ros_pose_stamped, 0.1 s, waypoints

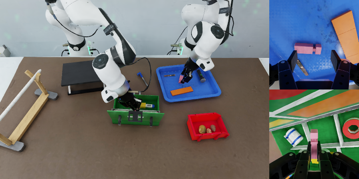R 575 -4 58, 10 42 -90, -35 -83 -43, 13. L 348 276 39, -4 -23 -97, 97 -23 1, 66. Camera 1034 -25 847, -60 1 -80, 1 100 1
right_pose: {position: {x: 0.5748, y: -0.0035, z: 0.0584}, orientation: {x: -0.957, y: 0.185, z: -0.012, w: 0.222}}
right_gripper: {position: 0.0130}
left_pose: {position: {x: 0.3480, y: 0.2756, z: 0.0392}, orientation: {x: 0.779, y: 0.616, z: -0.089, w: 0.077}}
left_gripper: {position: 0.0660}

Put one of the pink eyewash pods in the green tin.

right_pose: {position: {x: 0.5837, y: 0.0014, z: 0.0331}, orientation: {x: -0.958, y: 0.174, z: -0.006, w: 0.228}}
right_gripper: {position: 0.0000}
left_pose: {position: {x: 0.3989, y: 0.2688, z: 0.0820}, orientation: {x: 0.671, y: 0.741, z: -0.029, w: 0.018}}
left_gripper: {position: 0.0663}
